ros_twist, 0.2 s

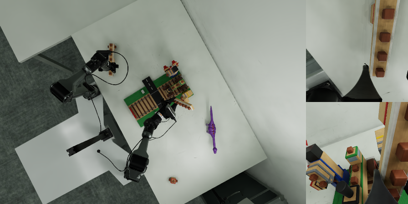R 447 -20 128, 92 25 -30, 10 -90 -42, 31. L 176 361 94, 0 0 -100, 88 -48 0, 55. Camera 294 -5 1331, 2 4 -100, 88 -47 0

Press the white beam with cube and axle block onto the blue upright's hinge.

right_twist: {linear: {x: -0.011, y: 0.018, z: -0.015}, angular: {x: -0.54, y: -0.32, z: -0.05}}
right_gripper: {position: 0.000}
left_twist: {linear: {x: 0.000, y: 0.000, z: 0.000}, angular: {x: 0.00, y: 0.00, z: 0.00}}
left_gripper: {position: 0.056}
